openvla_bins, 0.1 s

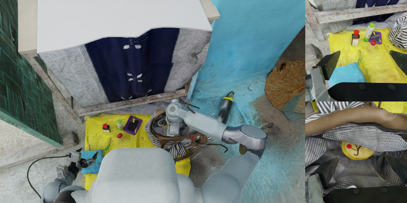R 96 151 1382, -6 33 94, -100 -6 -4, 94. L -339 263 1254, 29 -45 84, 96 15 -25, 96. Camera 1483, 1 -42 -91

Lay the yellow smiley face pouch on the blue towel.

128 133 136 128 128 127 254 128 128 128 128 128 128 240
